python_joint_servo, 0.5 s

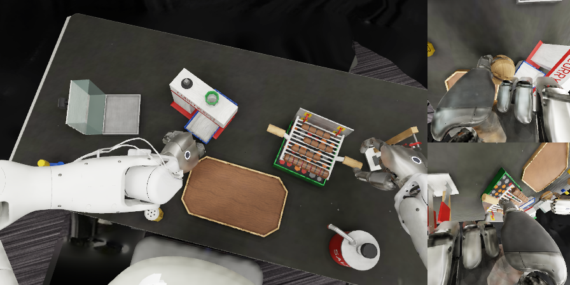R joints 101 -58 -36 85 -73 5 -6, 539 -254 138, 4 34 -94, -99 11 0, 41, tips -45 -76 201, -41 -125 201, -17 -80 100, 3 -81 93, 21 -87 83. L joints 67 -52 -12 107 -138 28 -23, 432 190 61, 28 39 -88, 82 -57 0, 67, tips -44 66 201, -44 147 201, -12 80 100, 7 81 93, 26 87 83. Camera 251 30 972, 25 9 -96, 33 -95 0
right.servo_j([1.771, -1.006, -0.629, 1.475, -1.274, 0.080, -0.103])
right.gripper.move(0.041)
right.move_thumb(-0.045, -0.076, 0.201)
right.move_index(-0.041, -0.125, 0.201)
right.move_middle(-0.017, -0.080, 0.100)
right.move_ring(0.003, -0.081, 0.093)
right.move_little(0.021, -0.087, 0.083)
left.servo_j([1.161, -0.901, -0.202, 1.871, -2.415, 0.494, -0.398])
left.gripper.move(0.067)
left.move_thumb(-0.044, 0.066, 0.201)
left.move_index(-0.044, 0.147, 0.201)
left.move_middle(-0.012, 0.080, 0.100)
left.move_ring(0.007, 0.081, 0.093)
left.move_little(0.026, 0.087, 0.083)

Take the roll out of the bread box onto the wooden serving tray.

right.gripper.move(0.044)
right.move_thumb(-0.044, -0.076, 0.201)
right.move_index(-0.041, -0.124, 0.201)
left.servo_j([1.290, -0.726, -0.463, 1.963, -2.420, 0.477, -0.531])
left.gripper.move(0.023)
